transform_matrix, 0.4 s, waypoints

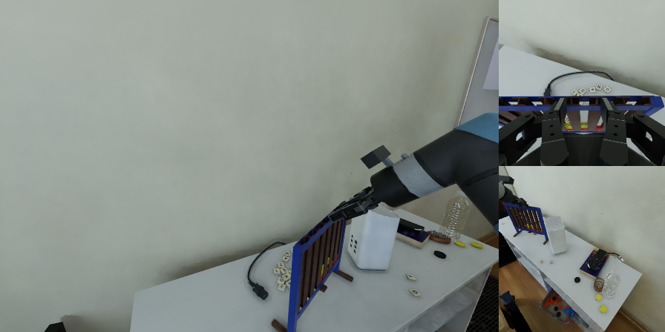R 434 168 262, 63 30 -71, 42 -91 0, 41. Camera 111 525 503, 90 -34 -28, -36 -93 0
matrix: 0.646 0.424 0.635 0.434 0.302 -0.906 0.298 0.168 0.701 -0.001 -0.713 0.262; gripper: 0.041

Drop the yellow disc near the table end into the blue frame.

matrix: 0.542 0.737 0.403 0.400 0.626 -0.674 0.392 0.100 0.561 0.040 -0.827 0.279
